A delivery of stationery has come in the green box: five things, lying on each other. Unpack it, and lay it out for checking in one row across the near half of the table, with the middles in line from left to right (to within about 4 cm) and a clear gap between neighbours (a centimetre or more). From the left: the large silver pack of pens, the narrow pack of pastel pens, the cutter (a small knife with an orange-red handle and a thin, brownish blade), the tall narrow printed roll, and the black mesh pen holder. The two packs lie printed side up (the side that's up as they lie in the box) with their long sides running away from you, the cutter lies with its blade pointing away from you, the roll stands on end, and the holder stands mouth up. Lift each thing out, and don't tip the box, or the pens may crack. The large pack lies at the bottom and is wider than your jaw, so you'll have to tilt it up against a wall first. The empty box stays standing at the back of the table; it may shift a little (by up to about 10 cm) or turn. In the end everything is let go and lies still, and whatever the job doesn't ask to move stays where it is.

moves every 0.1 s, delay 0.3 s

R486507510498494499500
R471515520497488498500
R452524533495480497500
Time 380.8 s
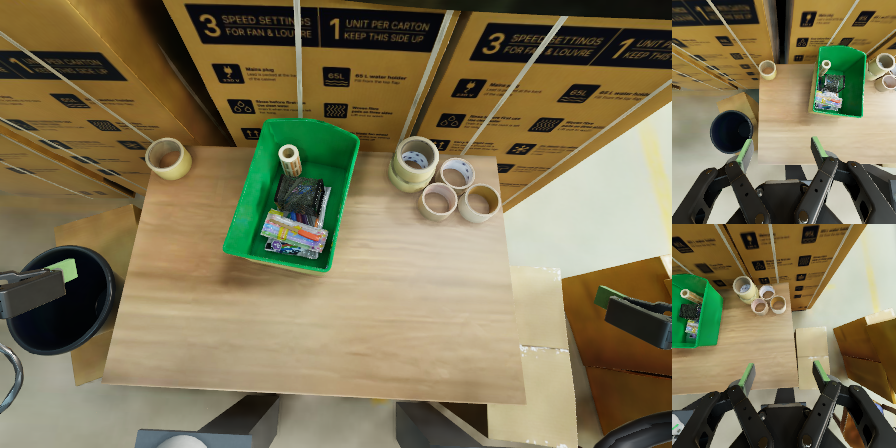C572 R591605261500589546600504492086e569558114 L408601269501587549600500499086e421560118

R440530545494475496500
R434534551493472496500
R433536555493472497500
R433534557493471497500
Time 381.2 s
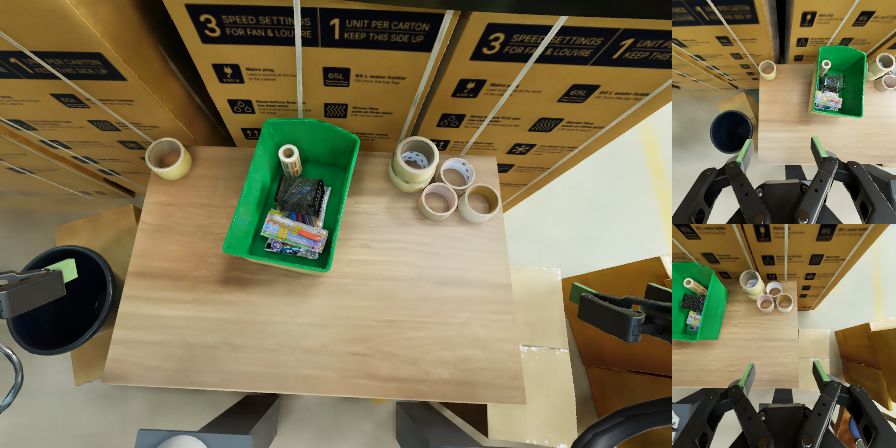C572 R581610265496590543600501506086e573554119 L408601269501587549600500499086e421560118

R434533559494471497500
R433532560495471498500
R433533560495471499500
R434534561496470499500
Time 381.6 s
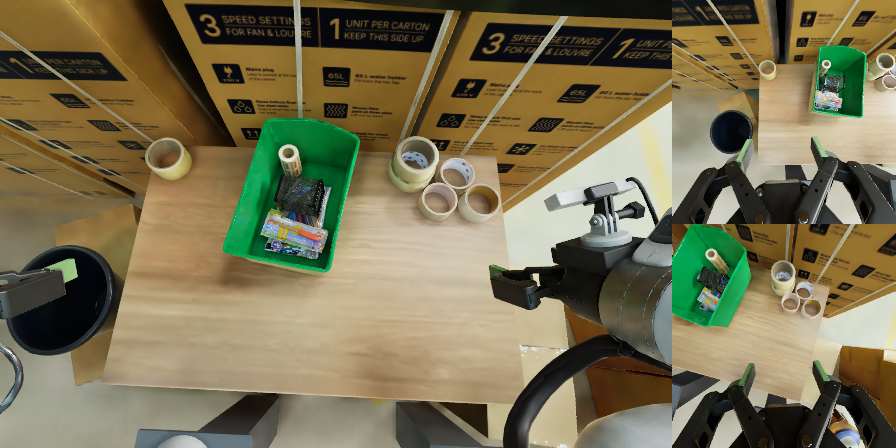C572 R563620275489592537595499531086e580544134 L408601269501587549600500499086e421560118

R435534562497470500500
R435535562498470500500
R435535563499471501500
R434535563500471501500
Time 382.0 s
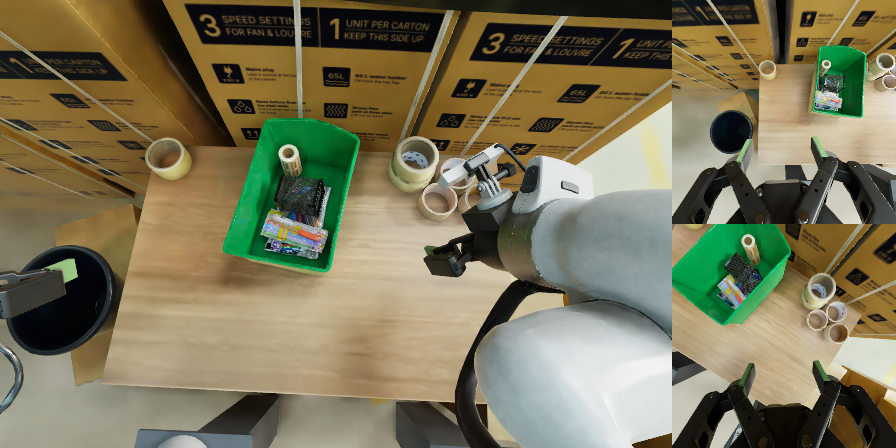C572 R542630288481594528582499558086e579535158 L408601269501587549600500499086e421560118

R434535564501471501500
R433535564502471502500
R433536563503471503500
R434535560503471503500
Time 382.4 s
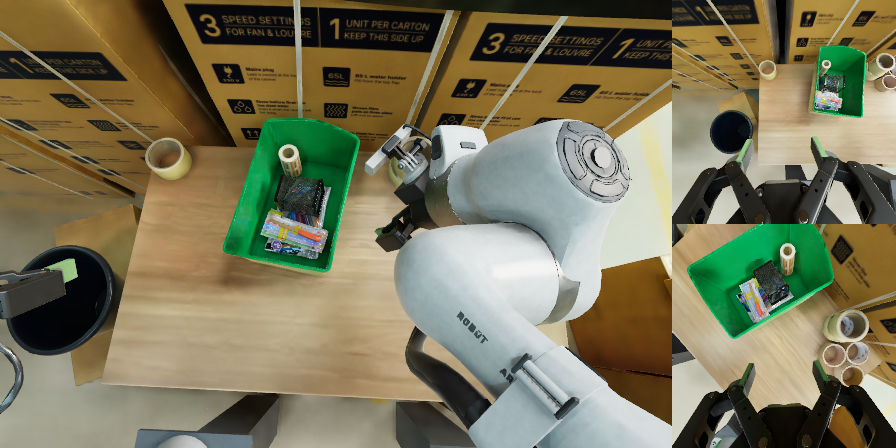C572 R520641302472594518558502581086e569534185 L408601269501587549600500499086e421560118

R434534557502472504500
R442527549502476504500
R452522543502480504500
R469513532501487503500
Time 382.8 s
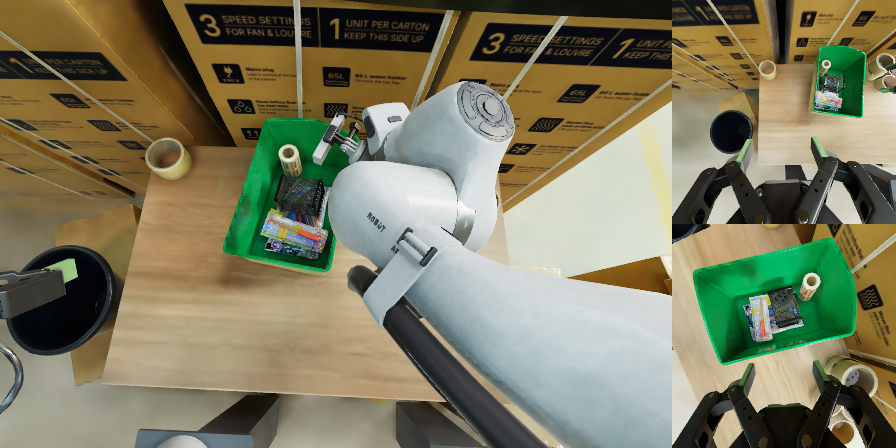C572 R501651315465593512533501594086e557541204 L408601269501587549600500499086e421560118

R483505522500492503500
R491499515500496503500
R495495509500497503500
R496495506500498503500
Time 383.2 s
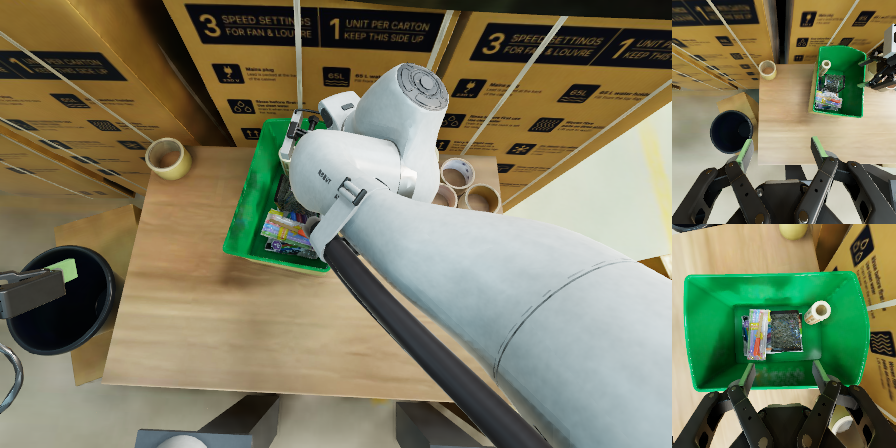C572 R490657323463593508519500598086e550548215 L408601269501587549600500499086e421560118

R495495505
R496497504
R498499503
R499501502
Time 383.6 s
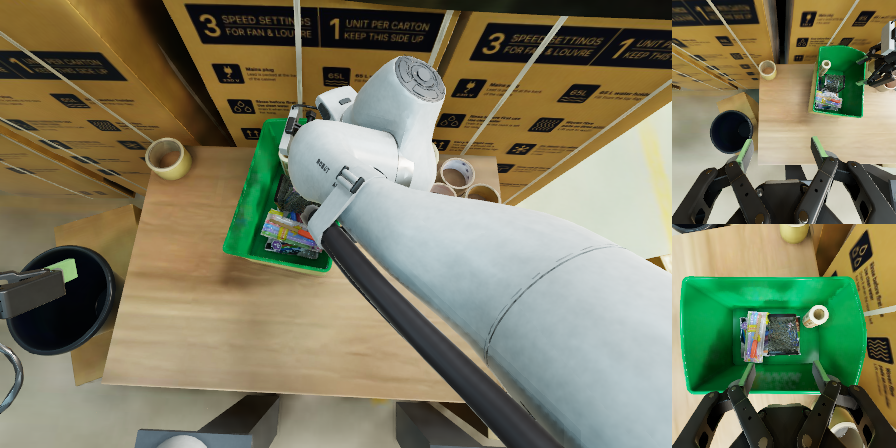C572 R489657325461592507517500599086e550549218 L408601269501587549600500499086e421560118

R499502501
hold
hold
hold
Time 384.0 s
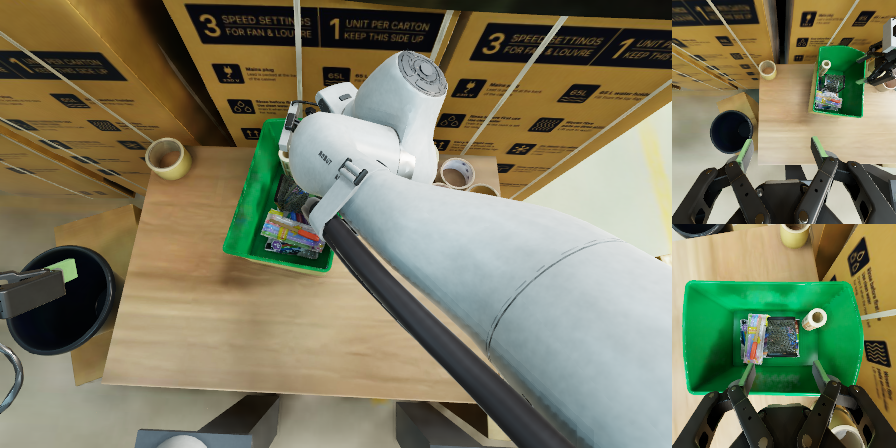C572 R489657326460591506516500599086e550550218 L408601269501587549600500499086e421560118

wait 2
R498514499500501499500
R496529499
R496529499500501498500
R495537501501502497500
R494540502502502497500
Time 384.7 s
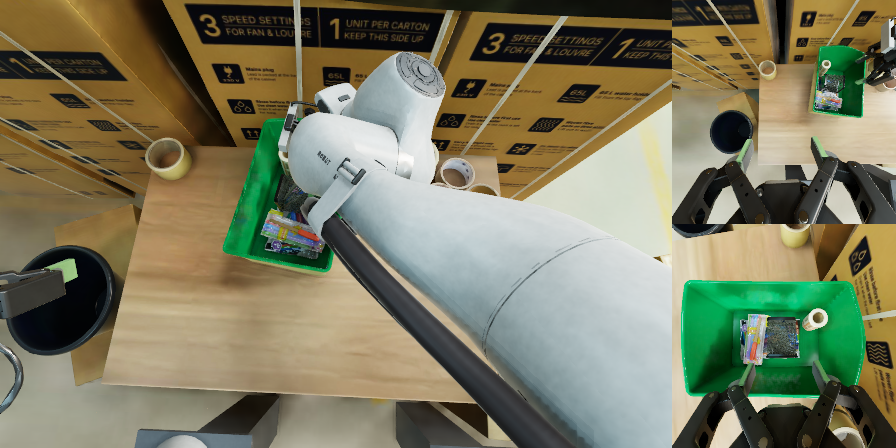C572 R488658326460591506516501599086e549550219 L408601269501587549600500499086e421560118

R494536503502502498500
R492534503502502498500
R492530504502502498500
R493524505502502498500
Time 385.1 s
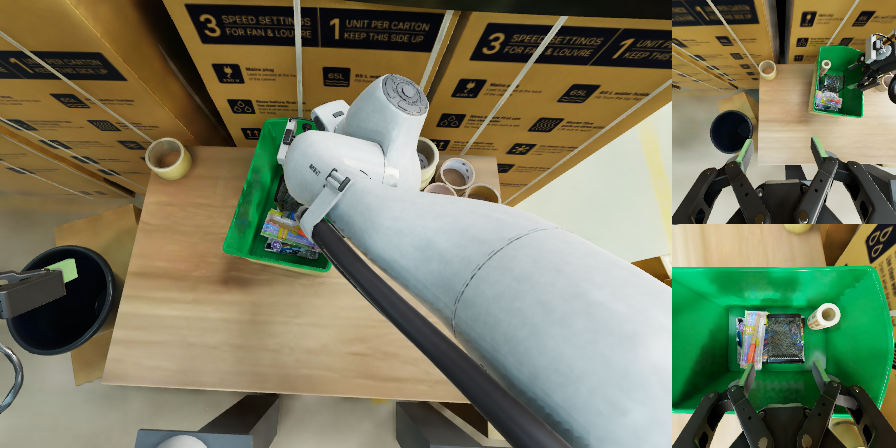C572 R486670324462592504517502599086e547554223 L408601269501587549600500499086e421560118

R492520506503502499500
R493517506503502499500
R493515506503501499500
R494513506
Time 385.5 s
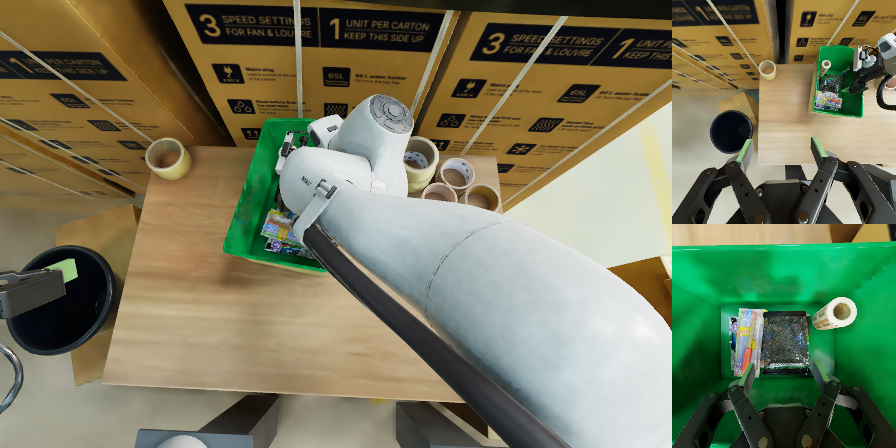C572 R485677324463593504518503598086e545558226 L408601269501587549600500499086e421560118

R495509506
R495509505
R495509505
R494509505
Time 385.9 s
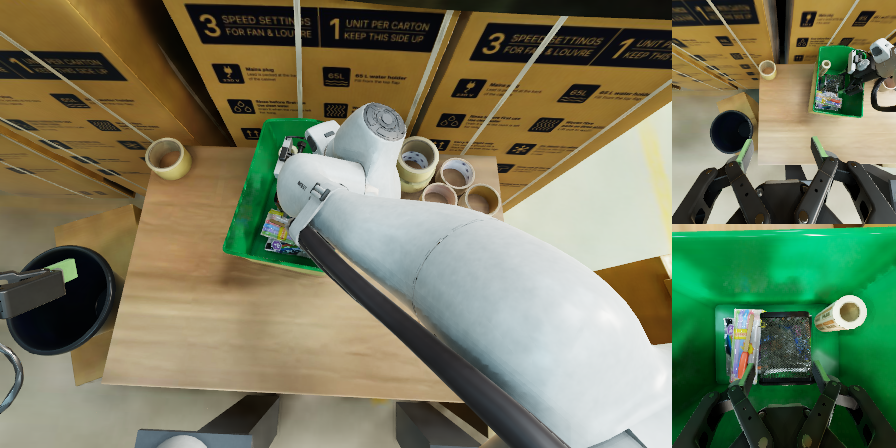C572 R484682324463593504518503598086e544560228 L408601269501587549600500499086e421560118

R495507505
R497505505
R498503505
R498502504
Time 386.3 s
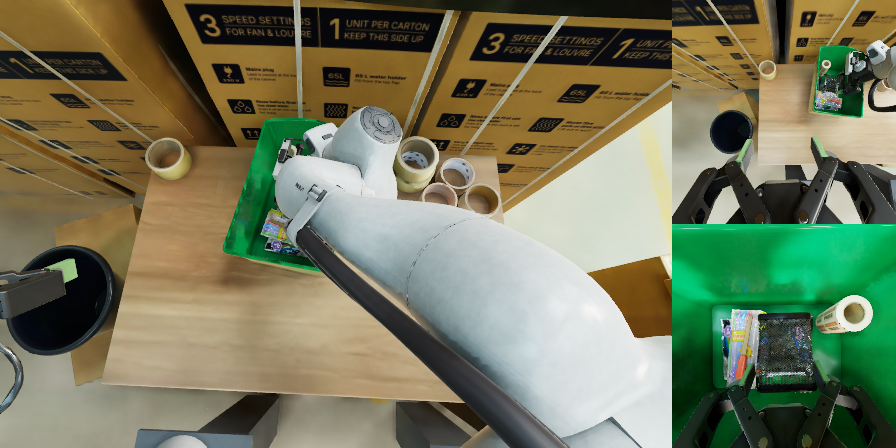C572 R483684324463593504518503598086e543561228 L408601269501587549600500499086e421560118

R498501504
R498501504
R498501502
R499502501
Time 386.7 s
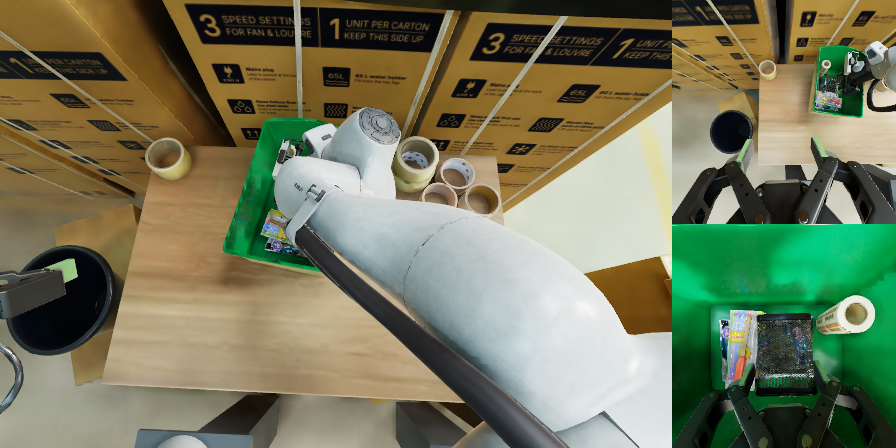C572 R482684325463593505518502598086e543562229 L408601269501587549600500499086e421560118

hold
hold
R502500500
R502499499
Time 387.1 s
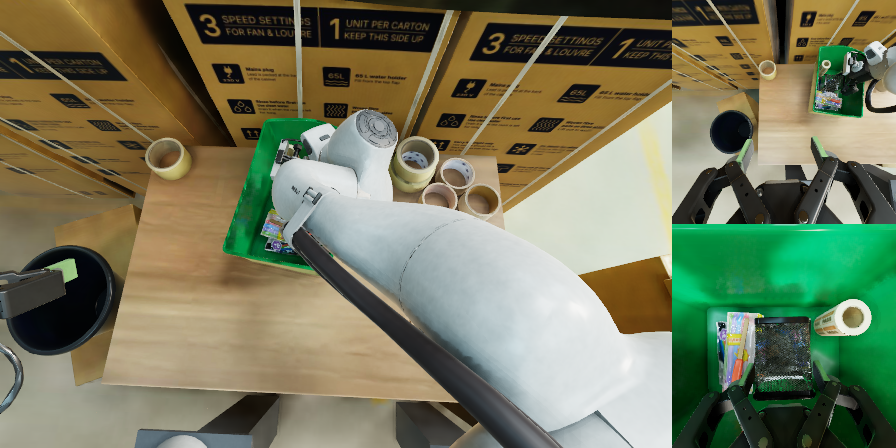C572 R481685326463593507518500598086e542562229 L408601269501587549600500499086e421560118

R502499499
R502499499
R502499499
hold
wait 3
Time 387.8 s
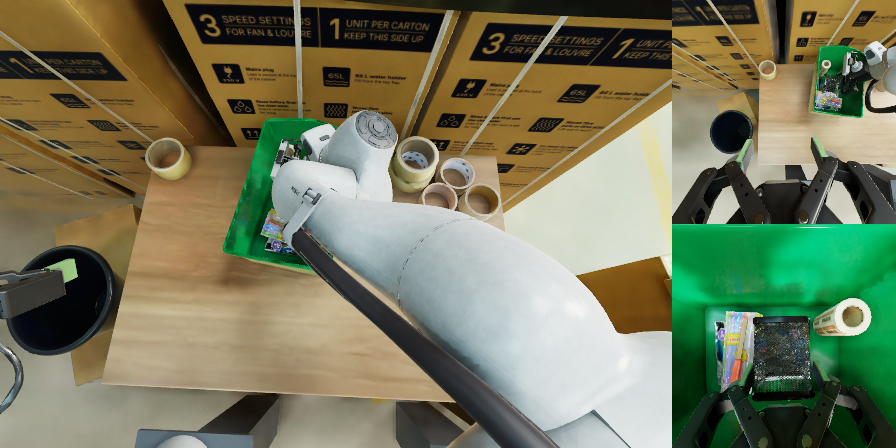C572 R482685326464593507519500598086e542562229 L408601269501587549600500499086e421560118

R500499498499500500460
R501499498499500500460
R501499498499500500460
R501499498499500500460
R501499498499500500460
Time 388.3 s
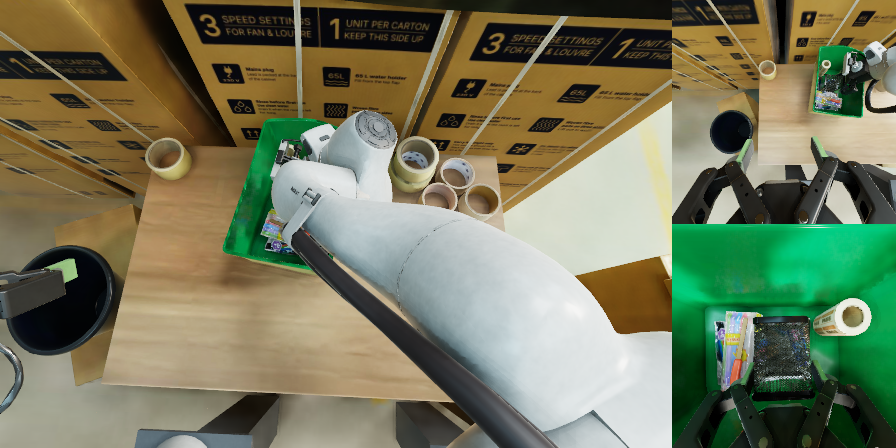C572 R482685326464593507519500598078e542562229 L408601269501587549600500499086e421560118

R501499498499500500460
hold
hold
hold
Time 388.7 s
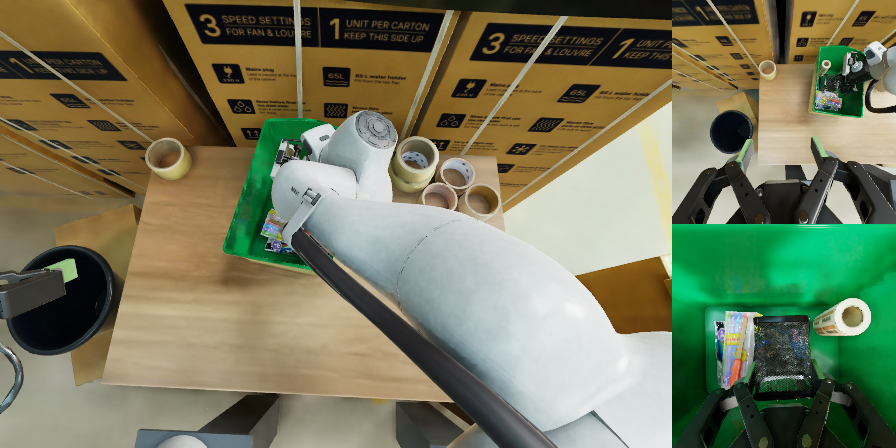C572 R482685326464593507519500598078e542562229 L408601269501587549600500499086e421560118

hold
hold
hold
R500485499
R500471499
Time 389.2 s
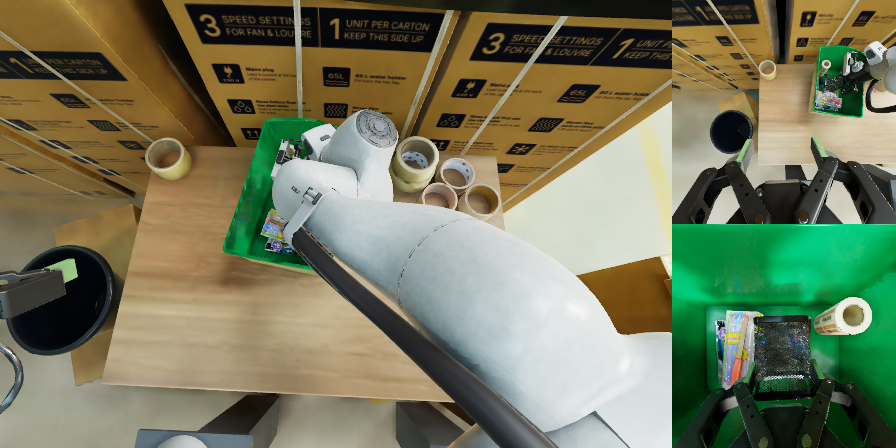C572 R482685326464593506518500598078e542562229 L408601269501587549600500499086e421560118

R501453499
R503440498
R504434496
R505434495
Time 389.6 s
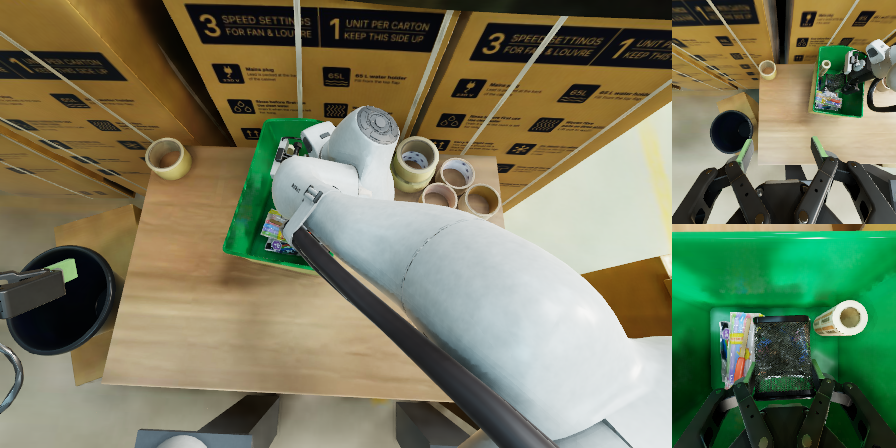C572 R482681326463593506518501598078e543561227 L408601269501587549600500499086e421560118

R505438494
R505443495
R505454496
R505463498
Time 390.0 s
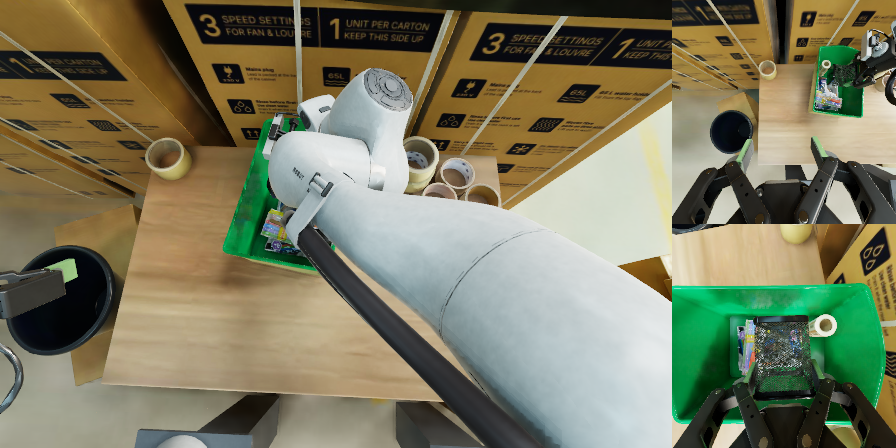C572 R482659325462592506518501598078e547552220 L408601269501587549600500499086e421560118

R504479500
R503491502
R502499503
R501502503
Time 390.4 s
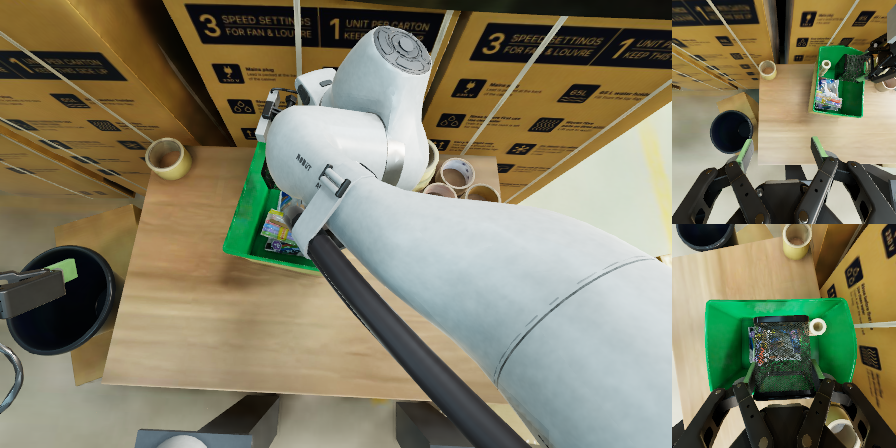C572 R483646324462592506518501598078e550548215 L408601269501587549600500499086e421560118

R500502503
R499501503
R499501504
R499501504
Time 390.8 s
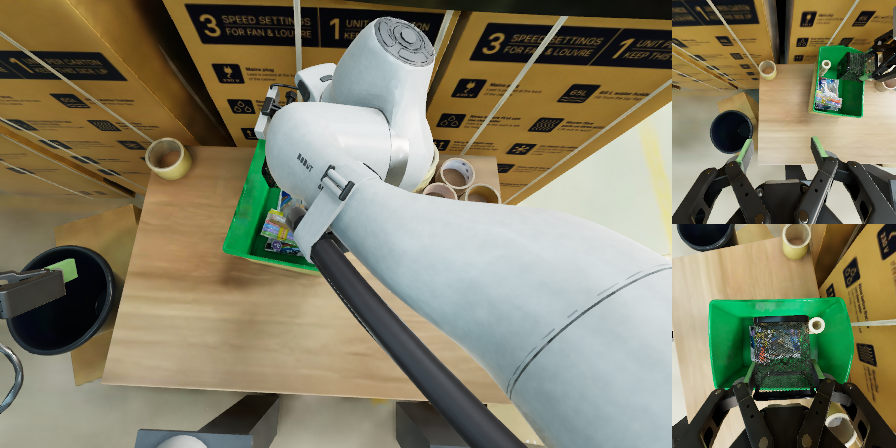C572 R483645323463593506518501598078e550547214 L408601269501587549600500499086e421560118

R499501504
R499501504
R498500504
R498500504
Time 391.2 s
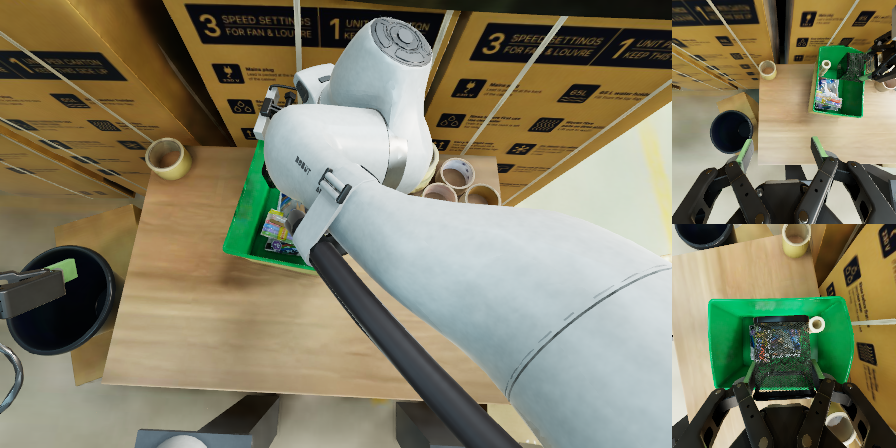C572 R484645323464593506518501598078e550547214 L408601269501587549600500499086e421560118

R498499504
R499500503
hold
hold
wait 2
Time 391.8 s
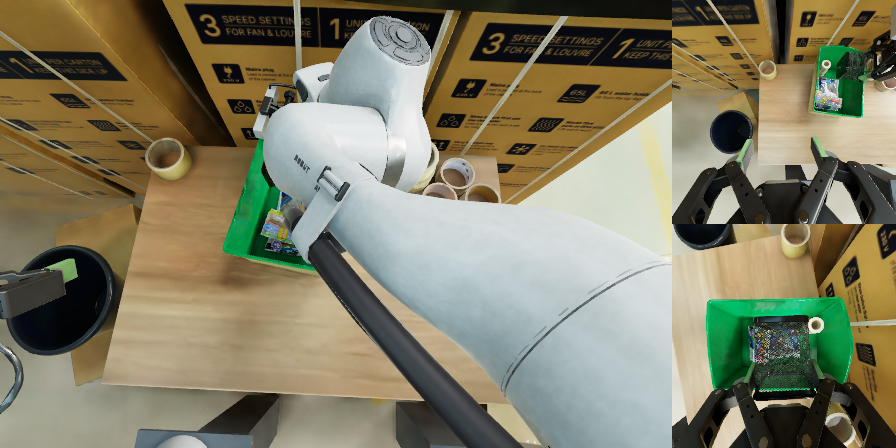C572 R483645324464593506518501598078e550547215 L408601269501587549600500499086e421560118

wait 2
R511492486491506499490
R522484472482512498490
R537474455471519495490
R546463443464523492490
R552457436461526489490
R553455433460527487490
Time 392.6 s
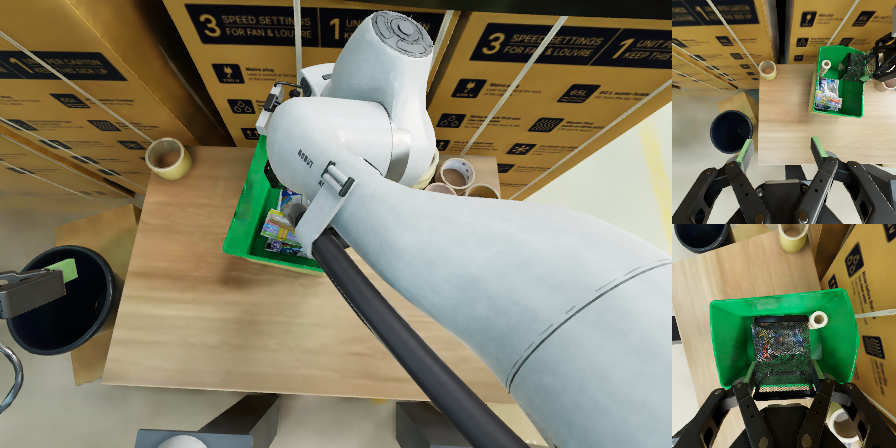C572 R486645321466594500526509596078e551547215 L408601269501587549600500499086e421560118

R554463432459527484490
R554470431459527482490
R554488431461526479490
R553502432462524477490
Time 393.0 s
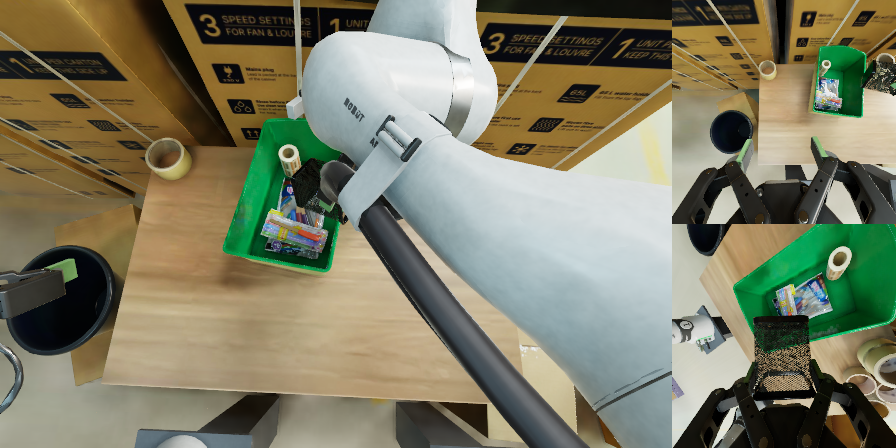C572 R504633302475591468556541572078e555545212 L408601269501587549600500499086e421560118

R550521435465521478490
R547535437467518479490
R543546439470515480490
R541551440472513480490
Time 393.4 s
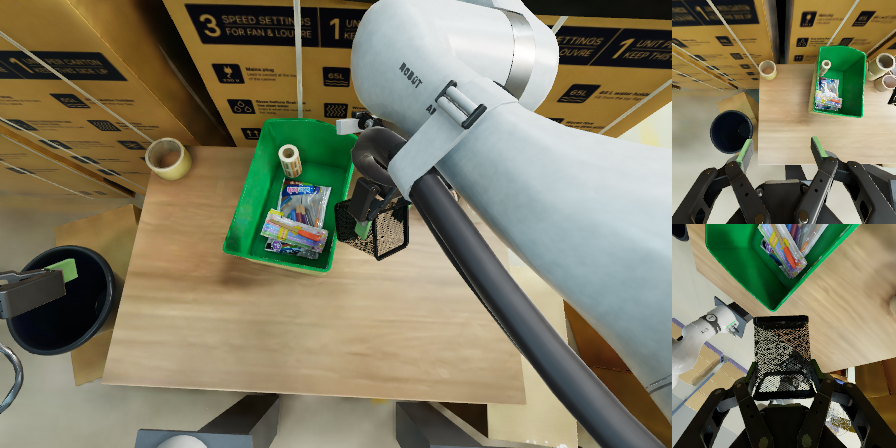C572 R521632285484580442582544537078e557545214 L408601269501587549600500499086e421560118

R539552441474512480490
R539551442474512480490
R538549443475511480490
R538548444475510480490
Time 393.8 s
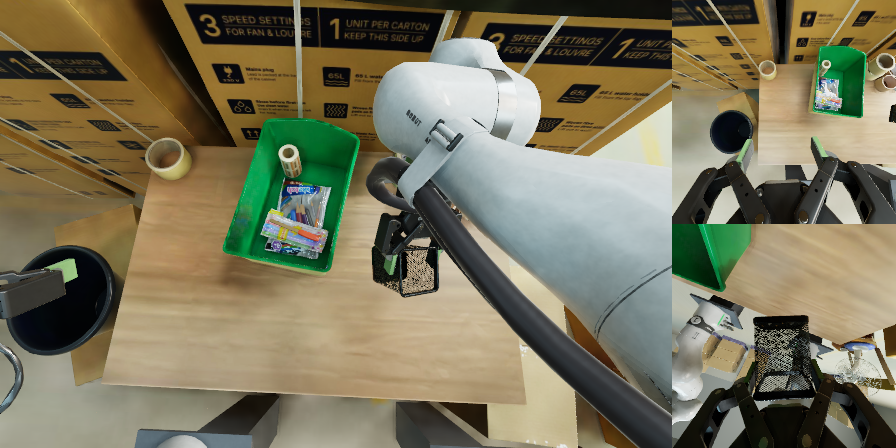C572 R533646272490567427593532516078e557548218 L408601269501587549600500499086e421560118

R532546452479508483490
R525544460483506486490
R515540473489504491490
R508537482493503495490
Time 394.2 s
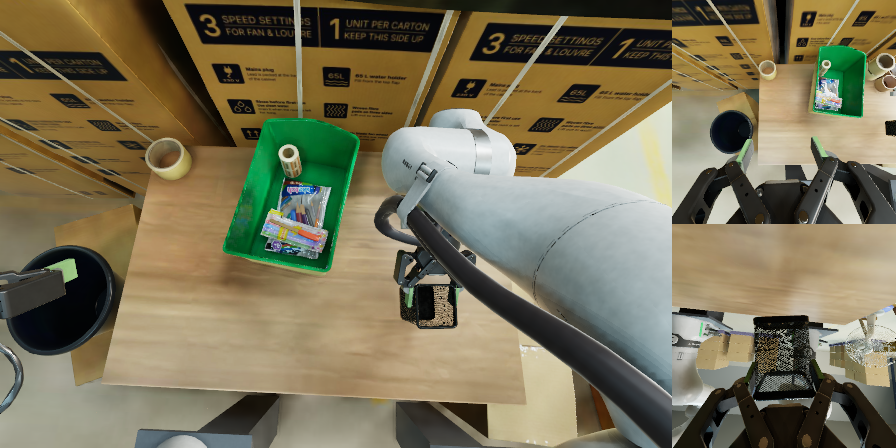C572 R545664258495551414599511501078e555554225 L408601269501587549600500499086e421560118

R503527489495502498490
R500519492497502500490
R498508495498502502490
R496501497498502502490
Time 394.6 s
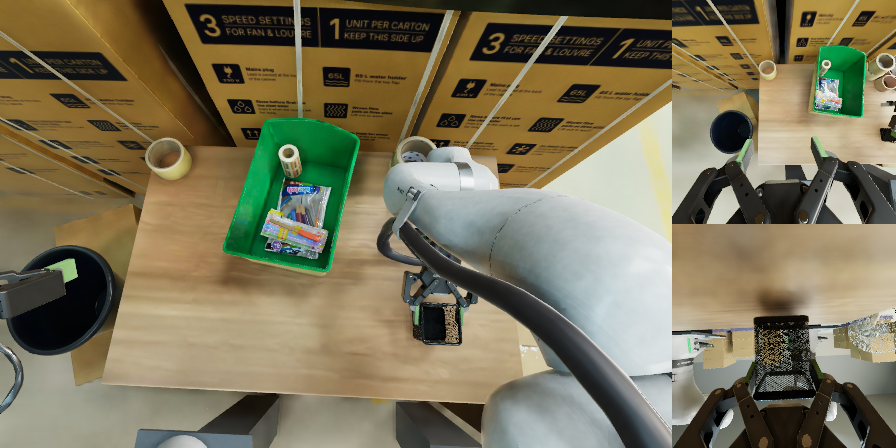C572 R551679251498542409600499497078e552562233 L408601269501587549600500499086e421560118

R496500497499502502490
R496500497499502502490
R496500497499502502490
R496500497499502502490
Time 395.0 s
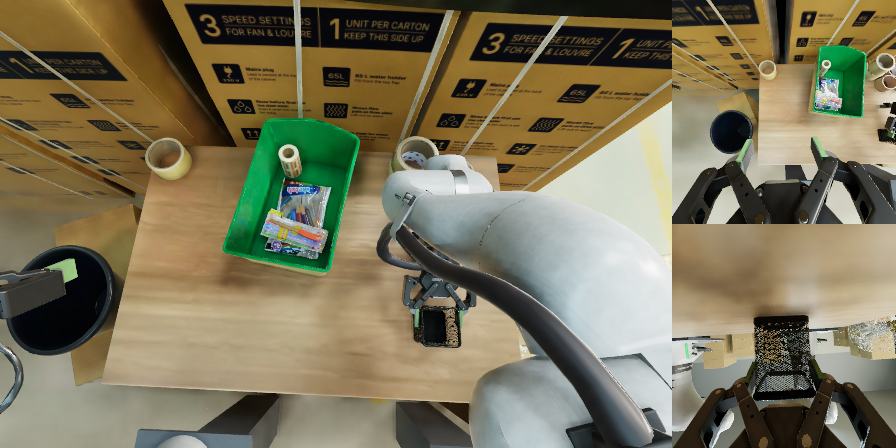C572 R552681250499541409600498498078e552564234 L408601269501587549600500499086e421560118

R496500497499502502490
R496500497499502502490
R496500497
R496500498
R496500498
R496500498
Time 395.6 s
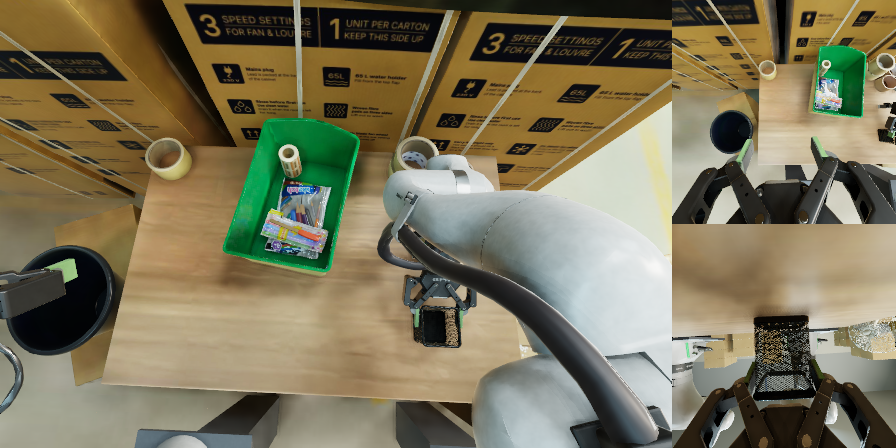C572 R552681250498541409600498497078e552564234 L408601269501587549600500499086e421560118

R495500498
R495500498
R495500498
R495500498
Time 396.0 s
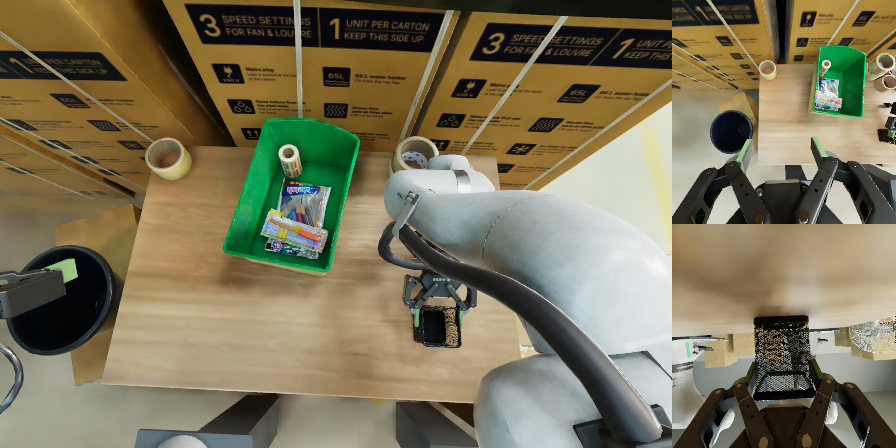C572 R552681250497541409600499497078e553564235 L408601269501587549600500499086e421560118

R495499498
R495499498499501501514
R496500498499501501508
R497500498499501501508
R499499498
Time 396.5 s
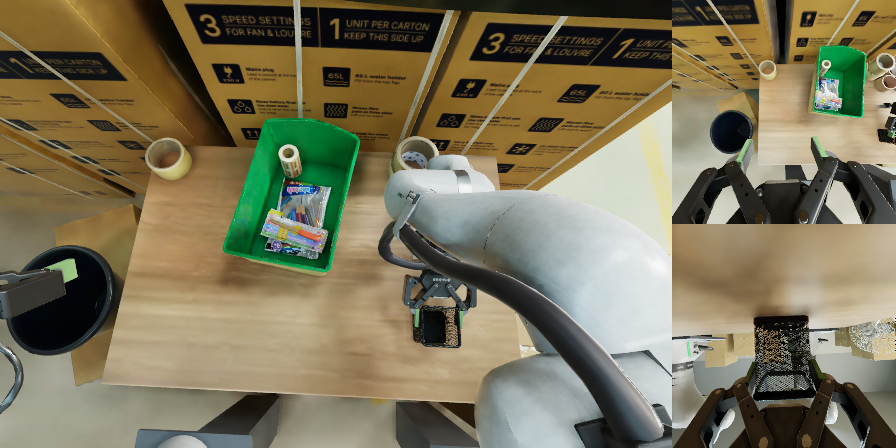C572 R552681250497541409600499496078e553564235 L408601269501587549600500499086e421560118

R501498499
R501497500
R501497500
R501497500
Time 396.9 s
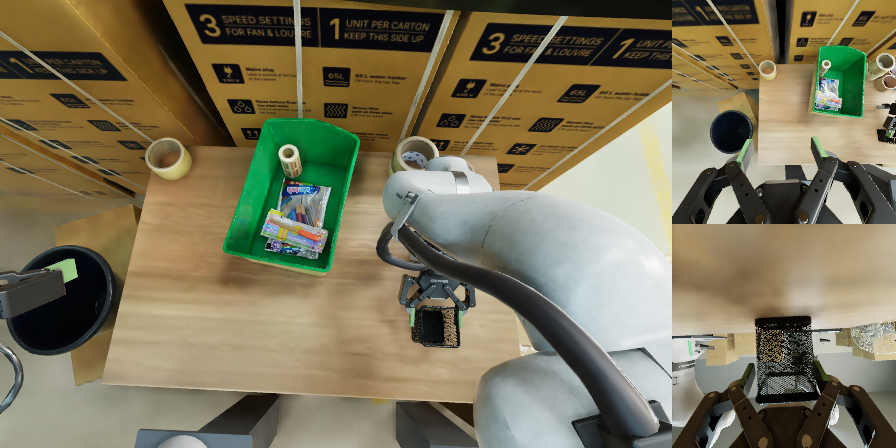C572 R551682249496540408600500496086e553564235 L408601269501587549600500499086e421560118

R500497500
R500497500
R500497500
R500497500
R500497500
R501485509
R501473518
R500453526502499500500
R500439530504499500500
R486444542514498503500
R473454552523497505500
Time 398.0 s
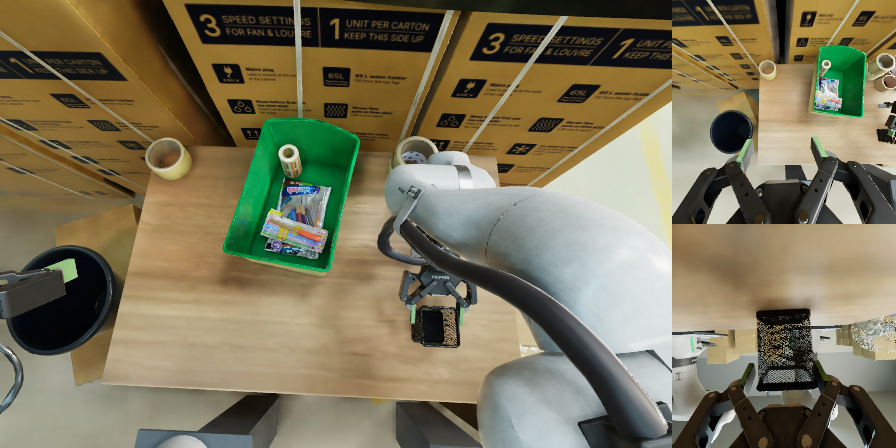C572 R550676253495539408600501495086e554562234 L408601269501587549600500499086e421560118

R459468560531496507500
R448480564535496508500
R442489565537495508500
R441493566538494508500
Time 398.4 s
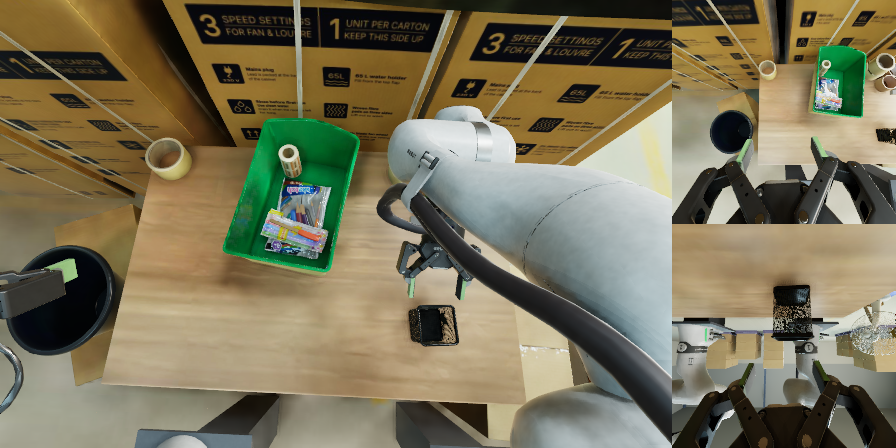C572 R543660267493555417600508497086e556556228 L408601269501587549600500499086e421560118

R441496566538493508500
R442498567538493508500
R443500567538492507500
R444503566538491506500
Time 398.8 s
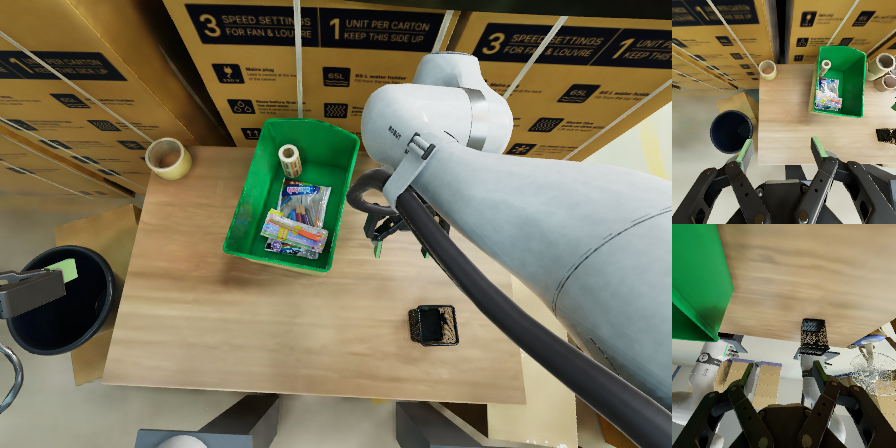C572 R525655287489582443598517506086e555550220 L408601269501587549600500499086e421560118

R444505565539489505500
R445507564539488504500
R447507563539488502500
R448508564539488500500
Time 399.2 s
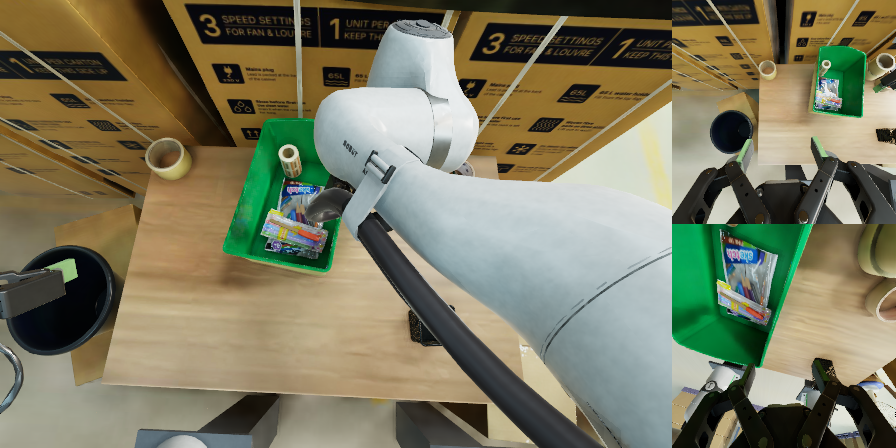C572 R505654308483596478596521519086e552548216 L408601269501587549600500499086e421560118

R450509564539488498500
R450512564538488497500
R457513554532489496500
R463513546527491495500
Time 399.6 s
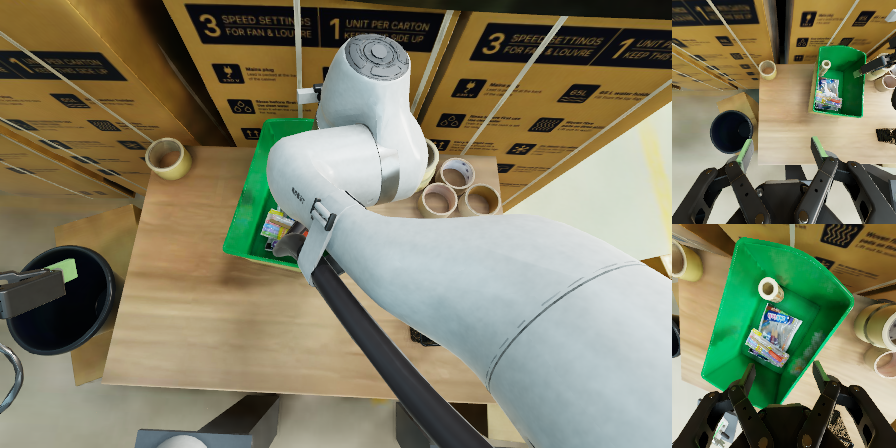C572 R490652325479597511594517531086e548548215 L408601269501587549600500499086e421560118

R477510533518494496500
R487507523511496496500
R495505515506497496500
R498503511505498496500
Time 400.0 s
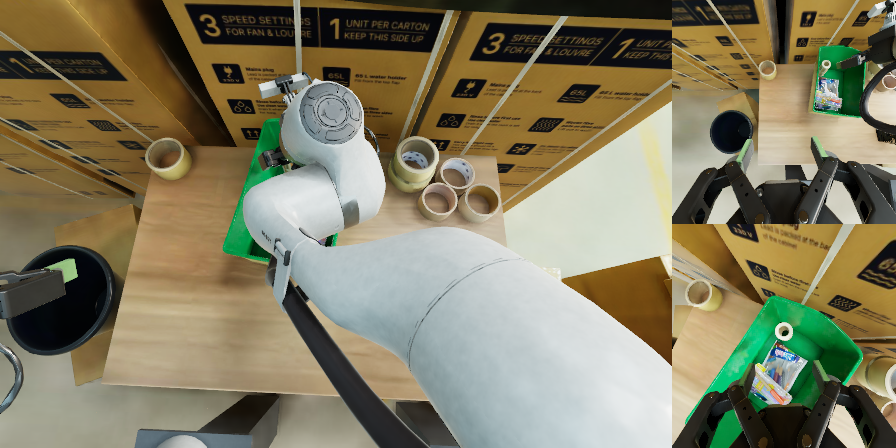C572 R476654339476589540590505542086e541553218 L408601269501587549600500499086e421560118

R498503509504498497500
R497505507504498497500
R496506505503498497500
R497505504502498498500
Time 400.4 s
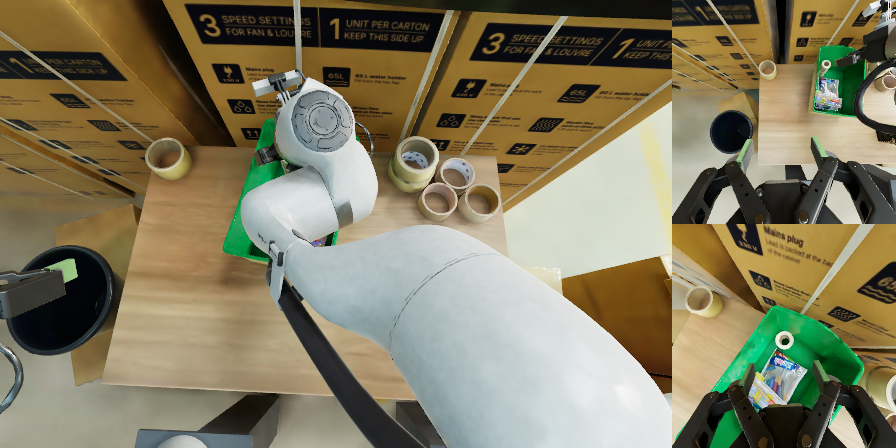C572 R475654342477588542590503543086e539555220 L408601269501587549600500499086e421560118

R498503503
R500501502
R502499501
R502498500
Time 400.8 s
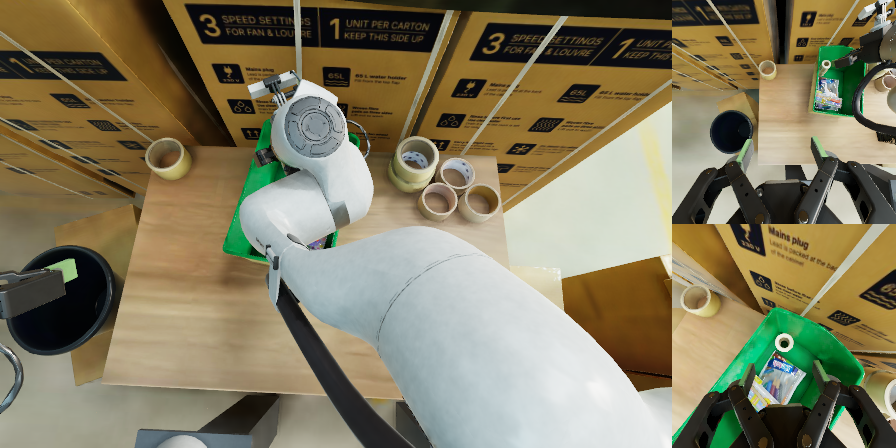C572 R474655343478587544589500545086e538556220 L408601269501587549600500499086e421560118

R501498499
R501499498
R501499498
R501500498
